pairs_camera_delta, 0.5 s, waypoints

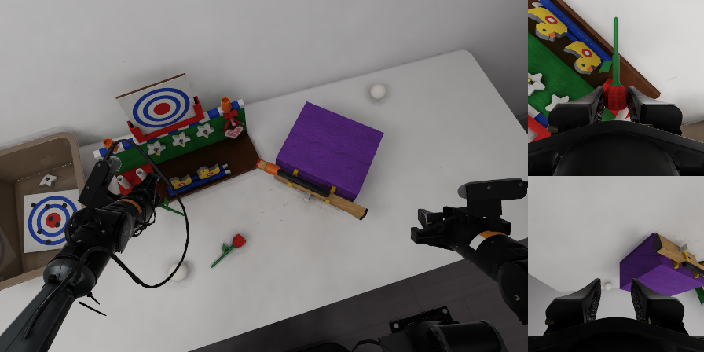R 299 67 588, -4 -24 97, -100 9 -2, 38. L -239 53 695, -5 -11 99, -47 88 7, 26. Camera 767, 0 -39 -92

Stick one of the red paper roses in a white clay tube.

R: position x=+0 y=+0 z=+0 grip=+1 | L: position x=-11 y=-45 z=-22 rotation rx=+14.3 ry=-5.3 rz=+19.7 grip=-5
